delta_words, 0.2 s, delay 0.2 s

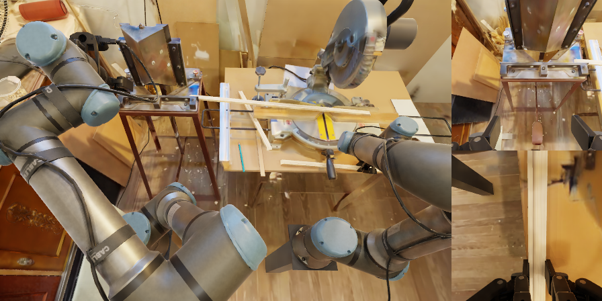R 603 963 464, -1 100 0, 8 0 100, 22. L -328 560 518, -1 88 48, 100 1 0, 88. Camera 978, 1 87 49, 100 -2 0

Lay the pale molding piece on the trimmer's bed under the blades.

R down 3 away 9 ccw 5 tipright 1 close 22
